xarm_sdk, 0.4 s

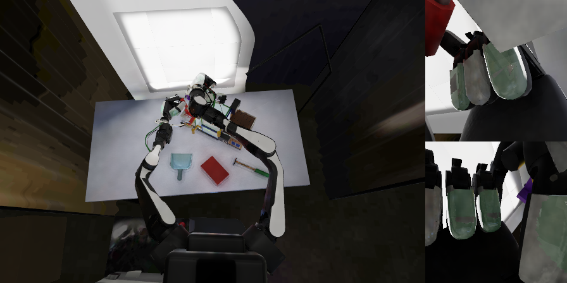R 578 28 285, 1 0 -100, -96 -29 -1, 17, tips 45 98 72, 49 55 76, 24 79 11, 36 79 -5, 51 78 -21. L 629 179 154, 39 -66 65, 92 27 -27, 17, tips 21 -97 66, 22 -52 69, 16 -78 7, 32 -76 -5, 50 -74 -17. Camera 6 18 1191, 35 0 -94, 1 -100 1
right.set_servo_cartesian([577.7, 28.4, 284.5, -179.4, -0.3, -73.4])
right.set_gripper_position(148)
right.move_thumb(45.2, 97.6, 71.6)
right.move_index(49.0, 55.0, 76.4)
right.move_middle(24.3, 79.0, 10.8)
right.move_ring(36.1, 79.0, -5.4)
right.move_little(50.8, 77.7, -20.7)
left.set_servo_cartesian([629.2, 178.8, 153.7, -22.7, 45.4, -90.0])
left.set_gripper_position(153)
left.move_thumb(20.9, -97.2, 66.4)
left.move_index(21.8, -51.5, 69.0)
left.move_middle(15.9, -77.5, 7.0)
left.move_ring(32.4, -76.5, -5.2)
left.move_little(49.6, -74.3, -17.3)

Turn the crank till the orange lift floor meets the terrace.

right.set_servo_cartesian([553.3, 32.5, 282.6, -180.0, 0.4, -73.0])
right.set_gripper_position(0)
left.set_servo_cartesian([630.0, 176.8, 156.8, -22.7, 44.4, -89.9])
left.set_gripper_position(0)
left.move_thumb(21.0, -97.2, 66.3)
